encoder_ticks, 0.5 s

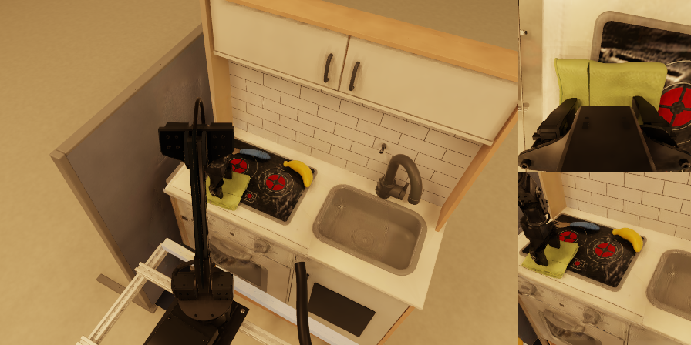R joints 31 26 23 1 36 -71, 278 164 26, 4 2 -100, 98 20 4, 56. Camera -183 -216 811, 54 32 -78, 51 -86 0
2406,2340,2308,2056,2462,1238,56

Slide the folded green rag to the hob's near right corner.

2237,2333,2330,2063,2457,1134,56
